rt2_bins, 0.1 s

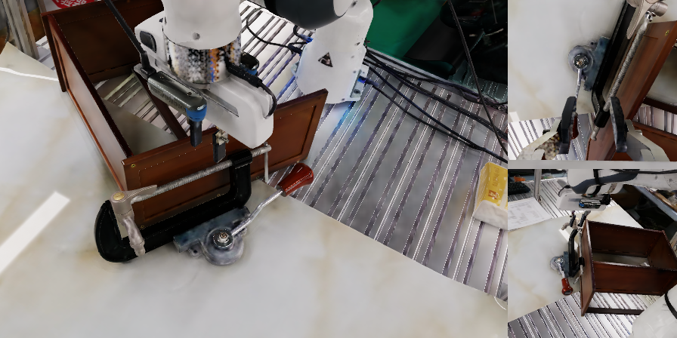R 509 -21 252, 0 8 -100, -18 -98 -8, 34. Camera 886 203 776, -57 -22 -79, -49 86 11

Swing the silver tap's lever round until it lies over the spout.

0 135 121 124 133 128 115 173
